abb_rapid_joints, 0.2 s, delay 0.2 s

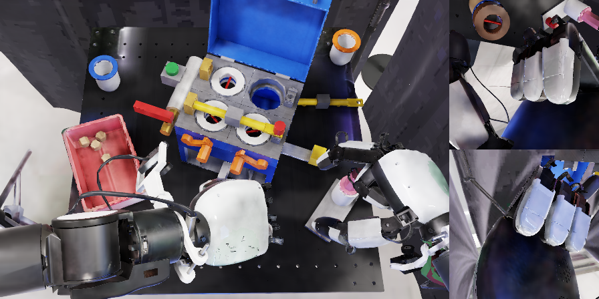R joints -73 -34 29 -153 -74 145, 339 -151 147, 15 94 -31, -98 11 -16, 62, tips 30 114 74, 32 27 81, 25 75 6, 39 75 -6, 52 74 -22. L joints 16 -64 31 34 19 64, 298 -9 106, -1 0 -100, 36 -93 -1, 70, tips 20 -116 72, 19 -21 75, 23 -72 9, 39 -70 -3, 56 -67 -12. Camera 149 -8 721, 40 -1 -92, 0 -100 1
T_ROB_R: MoveAbsJ [-73.5,-33.6,28.5,-152.5,-74.1,144.6], vmax, fine, tool0;
T_ROB_R: g_MoveTo 62.5;
T_ROB_R: Set_thumb [29.5,114.4,74.2];
T_ROB_R: Set_index [31.5,26.6,81.2];
T_ROB_R: Set_middle [24.6,74.7,6.2];
T_ROB_R: Set_ring [39.4,75.0,-6.0];
T_ROB_R: Set_little [52.1,74.1,-22.4];
T_ROB_L: MoveAbsJ [16.2,-63.6,30.7,33.7,19.3,63.8], vmax, fine, tool0;
T_ROB_L: g_MoveTo 69.8;
T_ROB_L: Set_thumb [20.4,-115.9,71.9];
T_ROB_L: Set_index [18.9,-21.3,75.1];
T_ROB_L: Set_middle [22.7,-72.1,8.8];
T_ROB_L: Set_ring [39.1,-70.4,-3.3];
T_ROB_L: Set_little [55.8,-67.0,-12.1];

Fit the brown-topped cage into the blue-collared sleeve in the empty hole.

T_ROB_R: MoveAbsJ [-83.7,-43.7,28.4,-154.3,-87.0,151.0], vmax, fine, tool0;
T_ROB_R: g_MoveTo 68.6;
T_ROB_R: Set_thumb [29.6,114.1,74.1];
T_ROB_R: Set_index [31.6,26.9,81.1];
T_ROB_L: MoveAbsJ [16.2,-63.5,30.5,34.0,19.1,63.9], vmax, fine, tool0;
T_ROB_L: g_MoveTo 75.9;
T_ROB_L: Set_thumb [20.4,-115.8,71.9];
T_ROB_L: Set_index [19.0,-21.4,75.0];
